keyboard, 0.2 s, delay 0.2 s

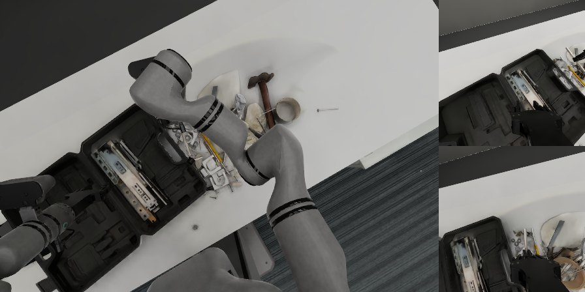R -116 608 122, -13 99 1, 93 11 35, 8. L -329 570 -73, -3 96 28, 99 -1 12, 44. Camera 706, 1 100 8, 100 -1 0

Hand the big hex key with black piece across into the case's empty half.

R> a13 r1 s15 e7 l1 x8 L> d17 w5 i1 e3 x1
